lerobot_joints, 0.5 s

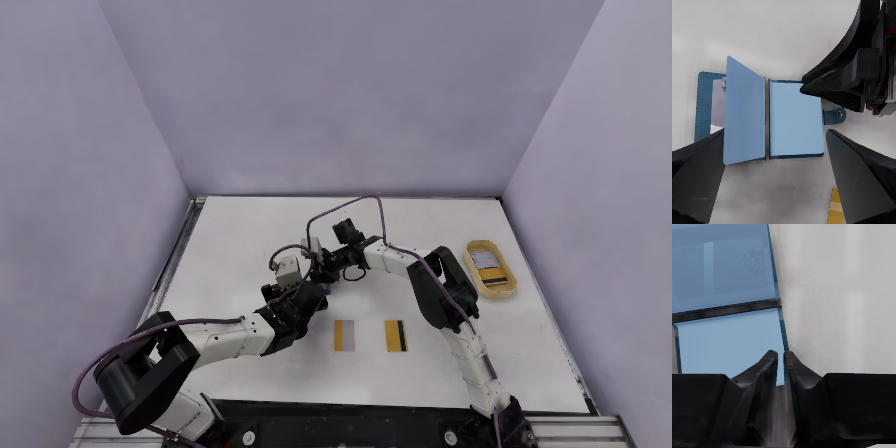R joints 34 137 100 -15 -46 -44, 401 96 21, -5 84 -54, 100 8 3, 5. L joints -45 87 37 8 -44 -44, 321 126 73, 87 11 -48, 22 -96 18, 91. Camera -121 20 857, 66 1 -75, 0 -100 -1
{"right_j1.pos": 34.3, "right_j2.pos": 137.2, "right_j3.pos": 100.5, "right_j4.pos": -15.0, "right_j5.pos": -45.9, "right_j6.pos": -43.9, "right_grip.pos": 5, "left_j1.pos": -44.9, "left_j2.pos": 87.2, "left_j3.pos": 37.3, "left_j4.pos": 8.1, "left_j5.pos": -43.5, "left_j6.pos": -43.7, "left_grip.pos": 99}

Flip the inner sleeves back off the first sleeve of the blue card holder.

{"right_j1.pos": 34.3, "right_j2.pos": 137.2, "right_j3.pos": 100.5, "right_j4.pos": -15.0, "right_j5.pos": -45.9, "right_j6.pos": -43.9, "right_grip.pos": 5, "left_j1.pos": -44.8, "left_j2.pos": 87.3, "left_j3.pos": 37.1, "left_j4.pos": 6.1, "left_j5.pos": -43.4, "left_j6.pos": -43.6, "left_grip.pos": 99}
